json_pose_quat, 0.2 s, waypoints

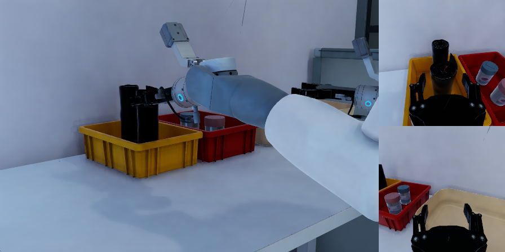R 555 -171 145, 95 31 3, 31 -95 6, 72. L 639 240 148, 96 -14 -23, -15 -99 0, 72. Camera -151 797 290, 75 -63 -20, -64 -77 0
{"right": {"position": [0.555, -0.171, 0.145], "rotation": [0.093, -0.683, -0.132, -0.712], "gripper": 0.072}, "left": {"position": [0.639, 0.240, 0.148], "rotation": [0.046, 0.781, -0.059, 0.621], "gripper": 0.072}}

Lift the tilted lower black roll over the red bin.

{"left": {"position": [0.647, 0.239, 0.149], "rotation": [0.046, 0.779, -0.060, 0.622]}}
